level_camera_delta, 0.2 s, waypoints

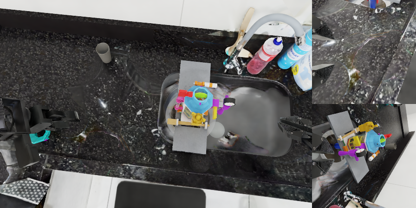R 379 673 156, -66 57 50, 60 -1 80, 10. L -282 760 184, 42 89 18, -84 46 -30, 48. Camera 884, 0 95 31, 100 0 0

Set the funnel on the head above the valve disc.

R500500500500500500499 L465506497495501512499
